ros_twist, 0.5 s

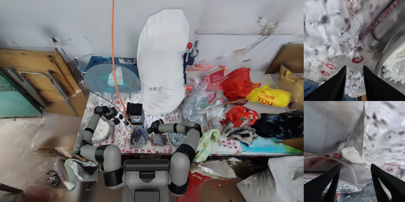R 416 -140 50, 8 -41 -91, 95 30 -5, 56. L 520 288 80, 18 6 -98, -61 79 -7, 30. Camera -156 1 1302, 56 -3 -83, -2 -100 3

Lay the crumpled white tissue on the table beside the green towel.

right_twist: {linear: {x: 0.003, y: -0.024, z: -0.052}, angular: {x: -0.08, y: -0.06, z: -0.10}}
right_gripper: {position: 0.058}
left_twist: {linear: {x: 0.004, y: 0.002, z: -0.014}, angular: {x: 0.02, y: 0.00, z: 0.00}}
left_gripper: {position: 0.032}
